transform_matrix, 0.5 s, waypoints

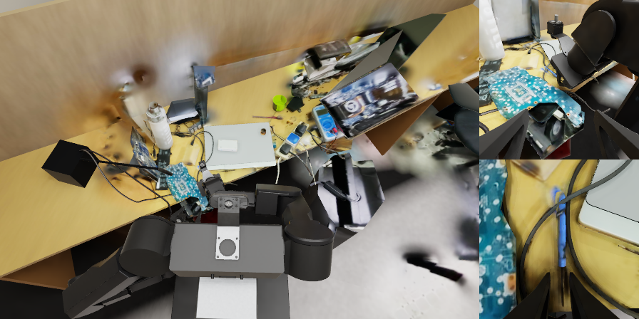R 366 109 13, 45 23 -86, 46 -89 0, 20. L 209 156 100, 94 -23 -26, -24 -97 0, 67. Camera -149 -18 1205, 47 -1 -88, 2 -100 2
right matrix: 0.767 0.456 0.452 0.366 0.392 -0.890 0.233 0.109 0.508 -0.002 -0.861 0.013; gripper: 0.020
left matrix: 0.254 -0.240 0.937 0.209 -0.061 -0.971 -0.232 0.156 0.965 0.002 -0.261 0.100; gripper: 0.067

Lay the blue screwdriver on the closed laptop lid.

right matrix: 0.773 0.451 0.447 0.365 0.393 -0.893 0.221 0.108 0.498 0.005 -0.867 0.009; gripper: 0.000
left matrix: 0.252 -0.239 0.938 0.209 -0.061 -0.971 -0.232 0.156 0.966 0.001 -0.259 0.100; gripper: 0.068
